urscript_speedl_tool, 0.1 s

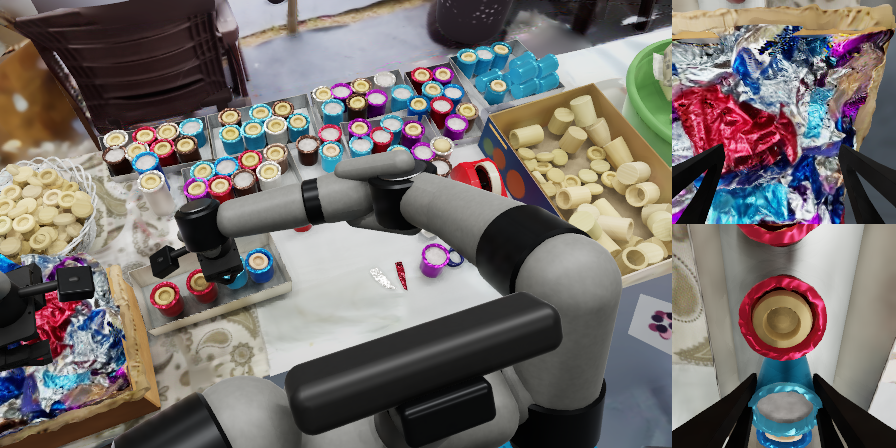R -204 840 420, 1 100 -2, -37 2 93, 43. L -421 692 248, 1 100 0, 38 0 -93, 88. Camera 900, 0 85 53, 100 0 0

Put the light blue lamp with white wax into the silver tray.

speedl(in_tool([-0.003, 0.005, 0.014, 0.00, 0.00, 0.00]), a=5) # right
rq_move(150) # right
speedl(in_tool([0.000, 0.000, 0.000, 0.00, 0.00, 0.00]), a=5) # left
rq_move(0) # left
